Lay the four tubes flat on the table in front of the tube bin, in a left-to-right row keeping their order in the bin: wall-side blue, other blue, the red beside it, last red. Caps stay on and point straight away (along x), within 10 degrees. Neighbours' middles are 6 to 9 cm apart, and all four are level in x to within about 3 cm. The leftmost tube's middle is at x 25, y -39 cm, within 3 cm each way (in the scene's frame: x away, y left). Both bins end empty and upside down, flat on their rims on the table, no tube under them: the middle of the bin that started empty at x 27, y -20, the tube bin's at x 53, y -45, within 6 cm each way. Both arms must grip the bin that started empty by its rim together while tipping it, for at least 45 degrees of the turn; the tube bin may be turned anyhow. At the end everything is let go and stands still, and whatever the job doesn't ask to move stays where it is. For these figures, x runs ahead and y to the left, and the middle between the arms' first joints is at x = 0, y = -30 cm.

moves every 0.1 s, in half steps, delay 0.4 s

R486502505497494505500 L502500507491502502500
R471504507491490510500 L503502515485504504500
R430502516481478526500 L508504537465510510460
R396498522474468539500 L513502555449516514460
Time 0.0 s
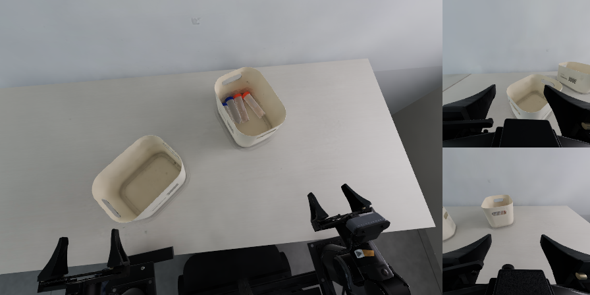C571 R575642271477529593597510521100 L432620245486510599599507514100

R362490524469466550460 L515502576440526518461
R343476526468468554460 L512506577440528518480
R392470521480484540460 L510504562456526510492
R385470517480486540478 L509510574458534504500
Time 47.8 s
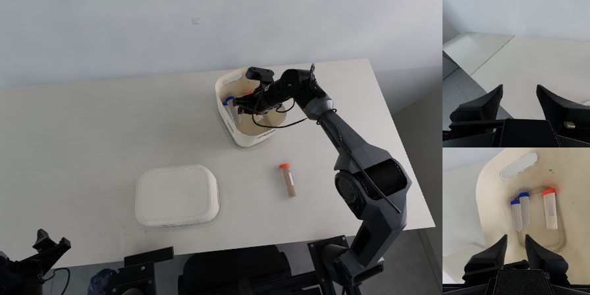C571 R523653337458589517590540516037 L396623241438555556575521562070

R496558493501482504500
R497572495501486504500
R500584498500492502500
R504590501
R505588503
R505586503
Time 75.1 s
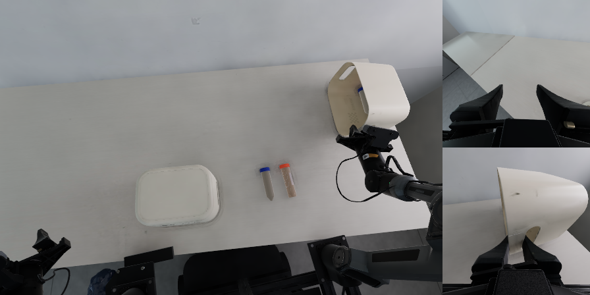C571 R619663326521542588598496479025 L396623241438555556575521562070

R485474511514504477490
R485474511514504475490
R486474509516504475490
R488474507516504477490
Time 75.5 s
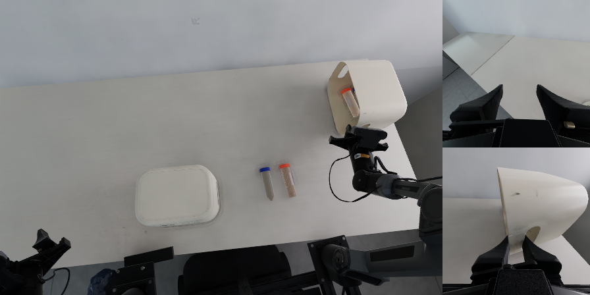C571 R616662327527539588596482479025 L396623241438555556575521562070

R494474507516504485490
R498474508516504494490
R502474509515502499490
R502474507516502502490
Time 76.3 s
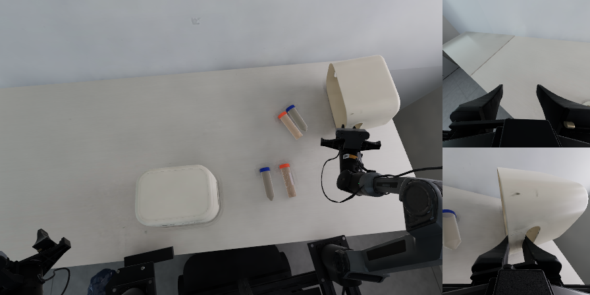C571 R613662327532533589592466479025 L396623241438554556575521562070

R504474509516502502490
R504474509516502502490
R504474509516502504490
R502474507514502503490
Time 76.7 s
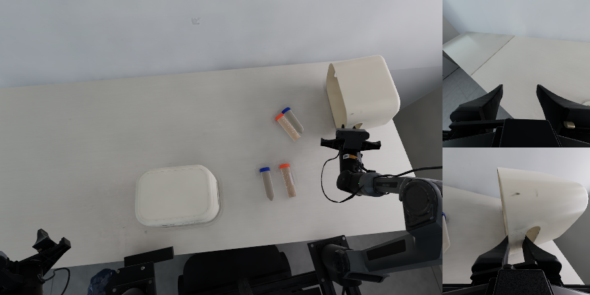C571 R613663327532533589592466479025 L396623241438554556575521562070

R504474507516504504490
R504474507514502503490
R502474509514502503490
R502474509516502504490
R504474507516502504490
R504474507514502503490
R504474507516504504490
R504474507516504504490
R502474509514502503490
R502474509514502501490
R502474509514502503490
R502474509514502503490
R502474509516502504490
R490466508513498497490
R476458505513494491490
R444442503510480476490
R415426502509468463490
R398418504511460453490
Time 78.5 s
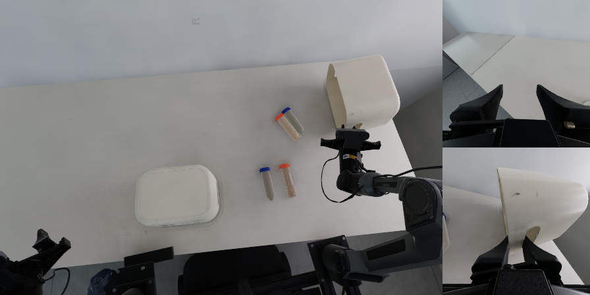C571 R613662327532533589591465480025 L396623241438554556575521562070

R395412507514456450490
R402412515521456449490
R403416518522454450490
R404422522526452453490
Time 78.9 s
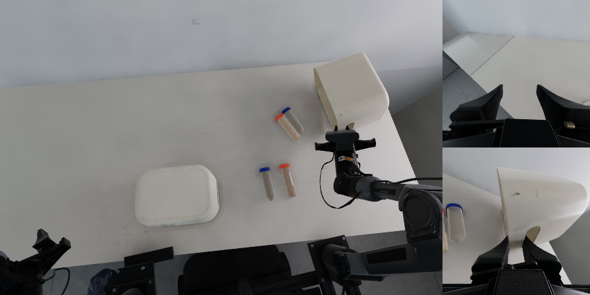C571 R601659325523534591585447498025 L396623241438554556575521562070

R406428524527452455490
R404432532531450456490
R402432540535450459490
R398436547538448462490
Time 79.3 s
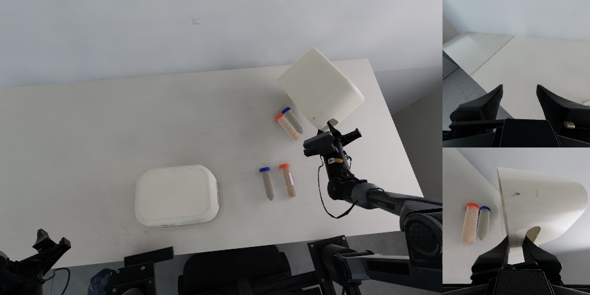C571 R585654325506531595562424521025 L396623241438554556575521562070

R396444549540446464490
R390452554541446467490
R386456555544444472490
R381464558545444476490
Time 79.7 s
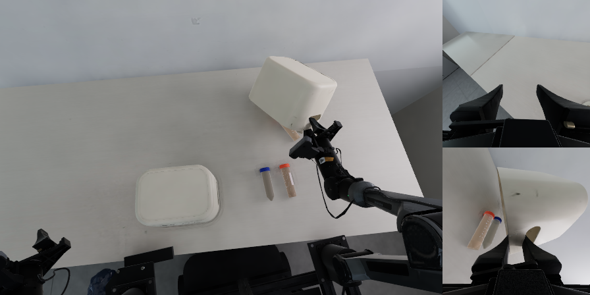C571 R571653328485529595528409532025 L396623241438554556575521562070

R377474557544444480490
R385482550539450485490
R397490541533456490490
R422490526523468497490
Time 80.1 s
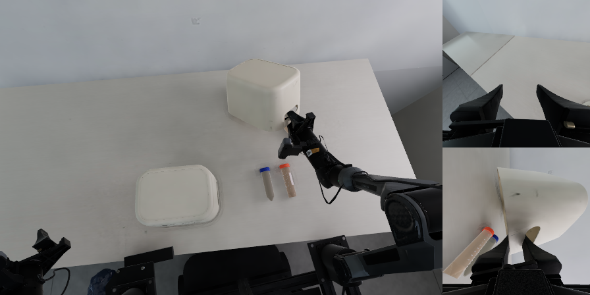C571 R555654336462523589494403523025 L396623241438554556575521562070

R442494517516476502490
R462494505509484504514
R475496500504490507506
R487514495491494504500
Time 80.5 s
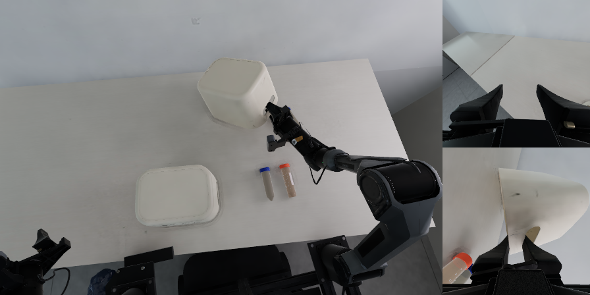C571 R540656344443515581478402503025 L396623241438554556575521562070

R495520495481498502500
R499526494473500500500
R502528492469502501500
R503522495468502503500
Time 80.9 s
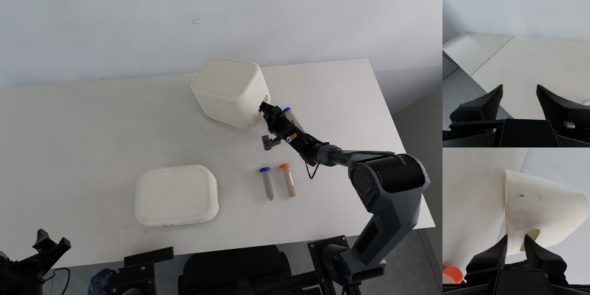C571 R538660344440518578473404502032 L396623241438554556575521562070

R503520497468504503500
R502516500471504501500
R505514505473506502500
R501504506478506505500
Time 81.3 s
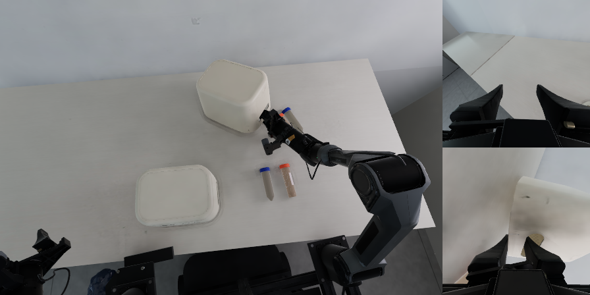C571 R540670341444538573464409520031 L396623241438554556575521562070

R499502506484506506500
R497496505489506510500
R493490504495504511500
R493488504497504514500
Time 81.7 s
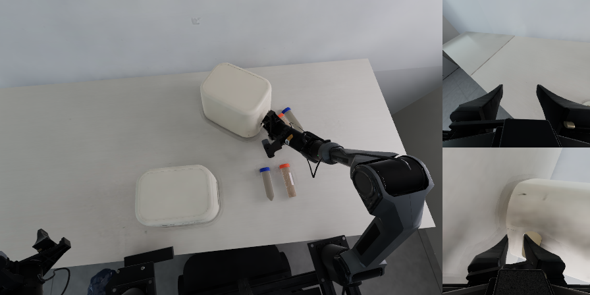C571 R542676340448553567458416534031 L396623241438554556575521562070

R490488506497504514500
R490488506497504514500
R490488506497504514500
R490486506499504514500
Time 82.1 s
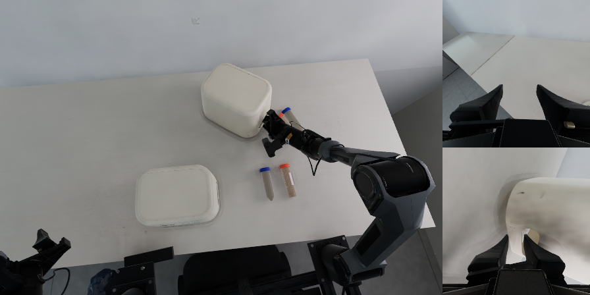C571 R542677340449556565457418537031 L396623241438554556575521562070

R490486506499504514500
R490486506499504514500
R491486504499504512500
R491486504499504514500
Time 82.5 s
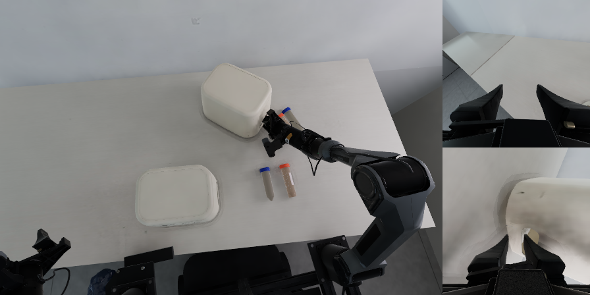C571 R542677340449557565457418538031 L396623241438554556575521562070

R491486504499502512500
R490486506499502512500
R490486506499504514500
R490486506499504514500
R490486506499504514500
R491486504499504514500
R490486506499504514500
R490486506499504514500
R490486506499504514500
R491486504499504514500
R490486506499504514500
R491486504499502512500
R491486504499502512500
R491486504499502512500
R497486497499502512500
R504486491499504512500
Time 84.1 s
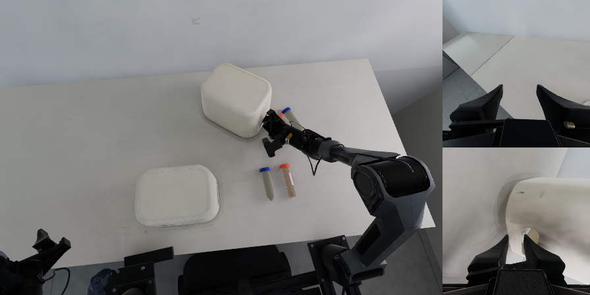C571 R542677340449557565457418538031 L396623241438554556575521562070

R513486479499504512500
R520486470501502513500
R520484468502502511500
R520480470503502511500
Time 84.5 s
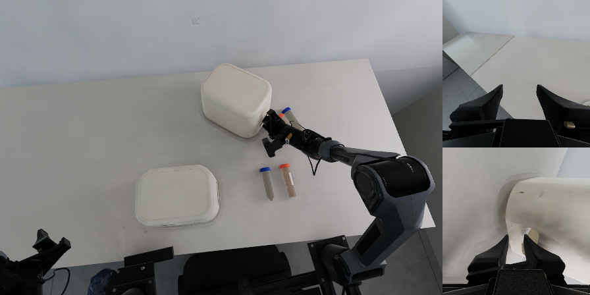C571 R543678339449557565457418539031 L396623241438554556575521562070

R519452482494522517507
R517420496486544523507
R520412509478562530500
R521420513473570535500
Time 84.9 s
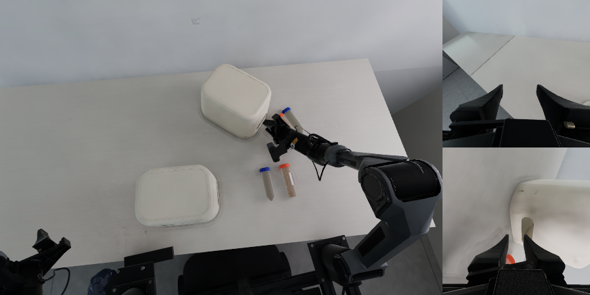C571 R547678334449557564458418540031 L396623241438554556575521562070

R526440512471570536500
R527446517470570538500
R526450519472570538500
R525454516472570540500
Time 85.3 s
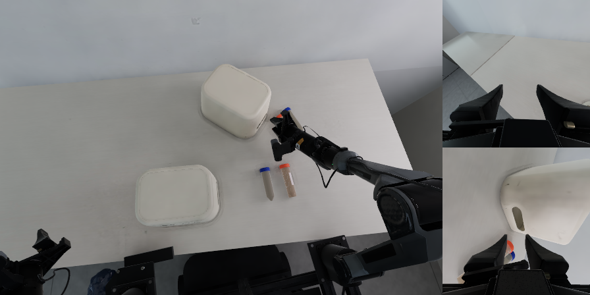C571 R552668333463561570476421556037 L396623241438554556575521562070

R521462513472568540500
R516466510472568540500
R512470509470566540500
R510472509470566540500
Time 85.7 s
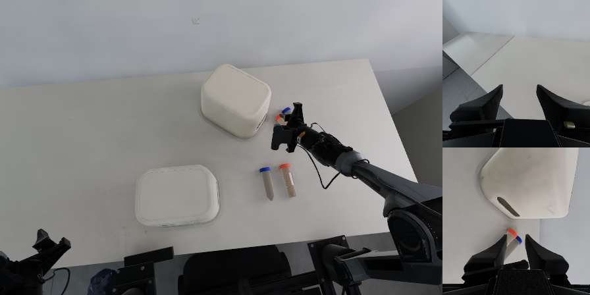C571 R558663334482571568510432573037 L396623241438554556575521562070

R508478508470564538500
R509486506468564538500
R512494509469558534500
R512498509470554530500
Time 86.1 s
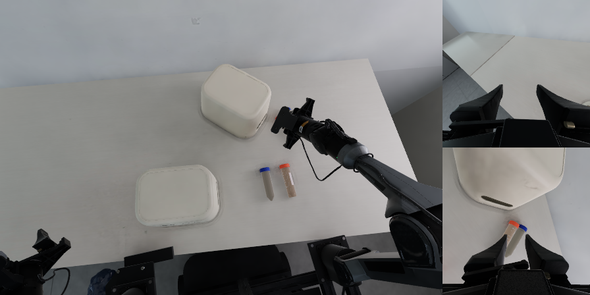C571 R562660334493581558546451574037 L396623241438554556575521562070

R509498513477546525500
R509498514483540520500
R506498516490530516500
R504498517495522513500
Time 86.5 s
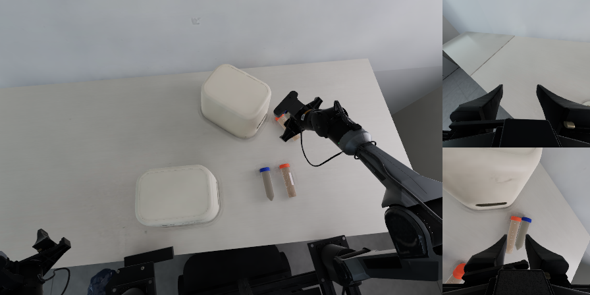C571 R564660333496591542572474564037 L396623241438554556575521562070

R500496516502516509500
R498492518504512507500
R498490518507510506500
R498488518507510506500
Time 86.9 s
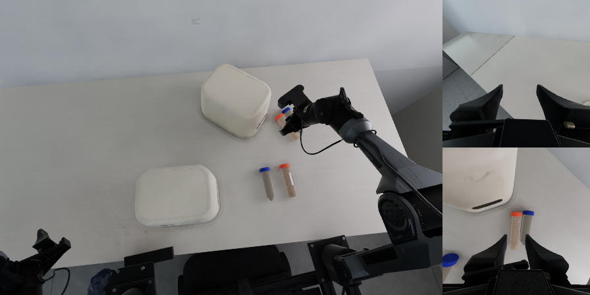C571 R565662332495595531582486555037 L396623241438554556575521562070

R497488520507510506500
R498488518507510506500
R497488520509508506500
R497488520509508506500
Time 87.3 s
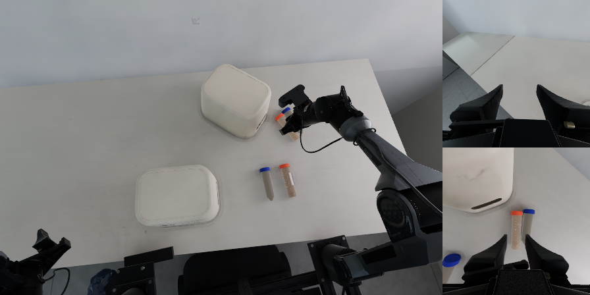C571 R566662332495595530583487554037 L396623241438554556575521562070

R498490518509508506500
R500488518509508506500
R500488518509508504500
R499488520509508504500
R497490520509508504500
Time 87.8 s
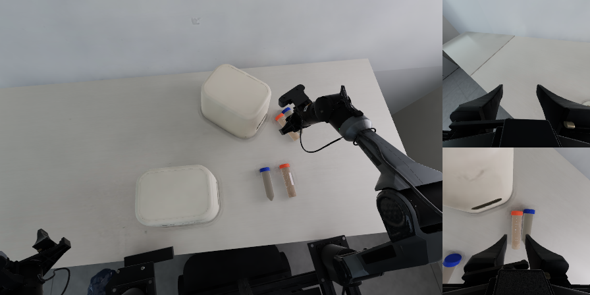C571 R565662332495595530583487554037 L396623241438554556575521562070

R498488518509508504500
R498488518509508504500
R497488520509508504500
R497488520509508504500
R498488518509508504500
R498490518509508504500
R497490520509508504500
R497488520509508504500
R497488520509508504500
R498488518509508504500
R498490518509508504500
R497488520509508504500
R512504501510504500500
R529518482513500497500
R542530469516498494500
R549530467518496492500
R546528472520494493500
R543528477520494493500
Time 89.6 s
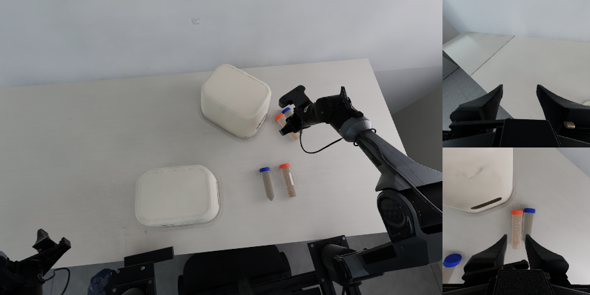C571 R568666328496595530583486554037 L396623241438554556575521562070

R529532493520496495500
R517536506517500498500
R505532520514502501500
R500534525512506503500
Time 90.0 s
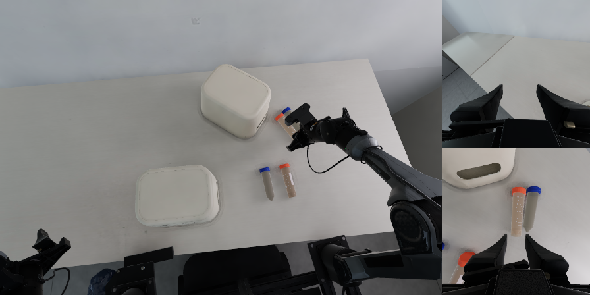C571 R575672320499594533580481557037 L396623241438554556575521562070

R491524529509508506500
R484514531506508508500
R475504535505508512500
R469494544505508512500
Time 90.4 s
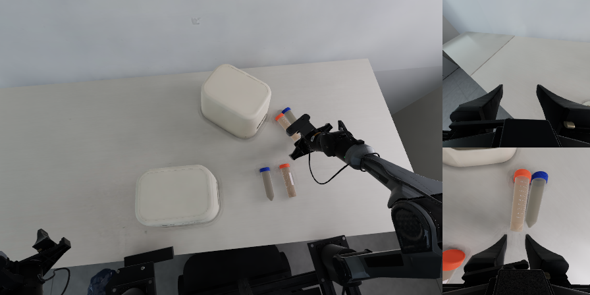C571 R577679319501593536577476559037 L396623241438554556575521562070

R466492545505508514500
R467494543503508511500
R469494544502510511500
R471492544502510511500
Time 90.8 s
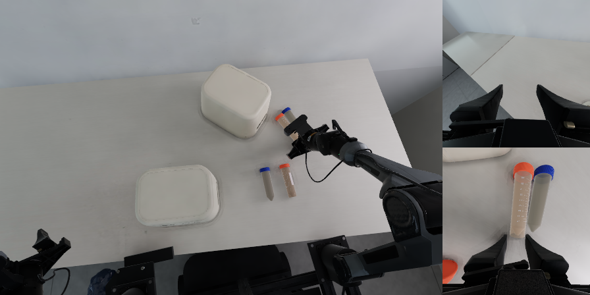C571 R575682322499594535579479558037 L396623241438554556575521562070

R473492545501510513500
R473494545501510513500
R479492536503508511500
R486494525504506507500
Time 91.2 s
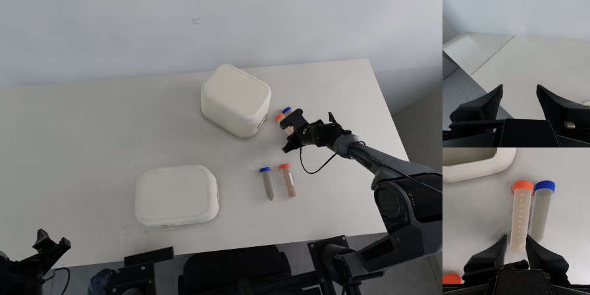C571 R571682327497594533580483557037 L396623241438554556575521562070

R491492518505506505500
R493492519507506504500
R493492519507506504500
R493492519507506504500
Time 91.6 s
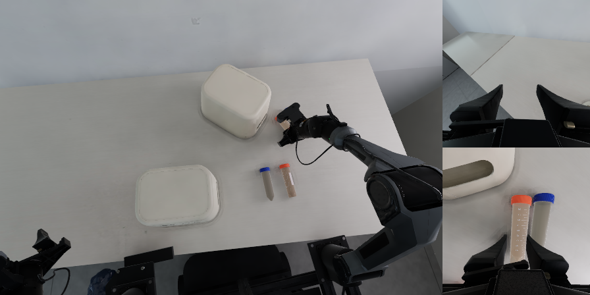C571 R569683330493595531582488555037 L396623241438554556575521562070

R493492519507506504500
R493492519507506504500
R493492519507506504500
R496492517507504504500
R497492514505504503500
R498494510
R499496506
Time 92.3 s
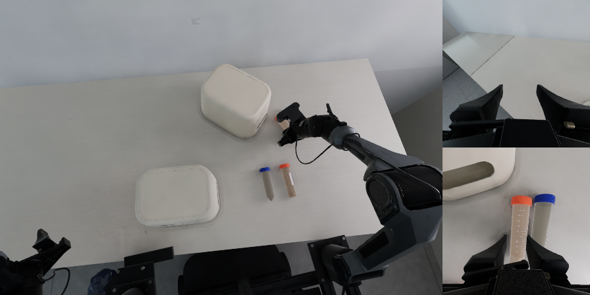C571 R568683330493595531583488555037 L396623241438554556575521562070

R499496506
R499496506
R499496504
R499498504
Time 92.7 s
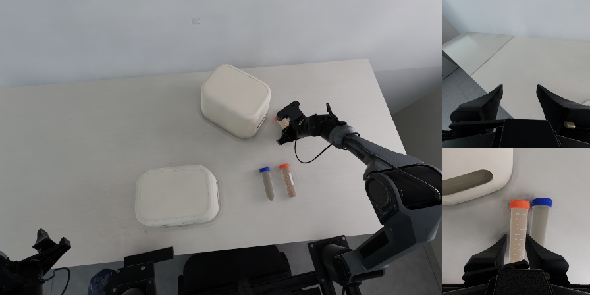C571 R568682332493594533583488554037 L396623241438554556575521562070

R499498504
R499498504
R499496504
R499498504
R499498504
R499498504
R499498504
R499498504
R499498504
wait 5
R500502500
R500506500
R500506500
R500504498
R500502498500500500495
R500502498500500500495
